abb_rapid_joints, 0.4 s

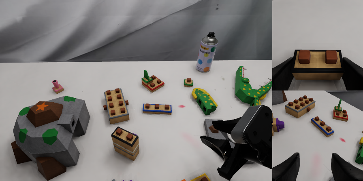R joints -3 82 -11 -55 -48 11, 270 -175 104, 67 57 -48, 70 -70 13, 44. L joints 23 119 -23 -36 -60 1, 264 546 25, 42 76 -50, 87 -49 -1, 63. Camera 27 -15 471, 73 4 -68, 0 -100 -5
T_ROB_R: MoveAbsJ [-2.5,81.9,-10.5,-54.5,-47.7,11.2], vmax, fine, tool0;
T_ROB_R: g_MoveTo 43.5;
T_ROB_L: MoveAbsJ [23.5,119.5,-22.5,-35.7,-59.8,0.6], vmax, fine, tool0;
T_ROB_L: g_MoveTo 63.2;

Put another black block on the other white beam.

T_ROB_R: g_MoveTo 44.4;
T_ROB_L: MoveAbsJ [23.5,119.6,-22.6,-35.7,-59.8,0.6], vmax, fine, tool0;
T_ROB_L: g_MoveTo 74.9;
